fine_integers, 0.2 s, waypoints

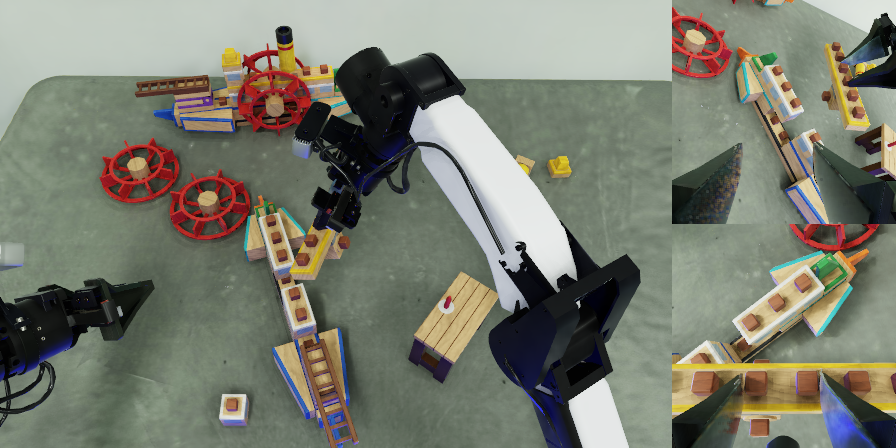R 421 5 161, 2 45 -89, 95 -30 -12, 45. L 275 212 208, 69 -51 -51, -20 -81 54, 43. Camera 5 -8 708, 58 0 -81, 1 -100 0
42077,517,16097,-22370,-15923,-4083,4530,27472,21214,20810,23022,517,10314,4309

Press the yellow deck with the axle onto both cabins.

40992,1931,17332,-19960,-17363,-4757,0,27485,21213,20826,23016,521,10312,4348
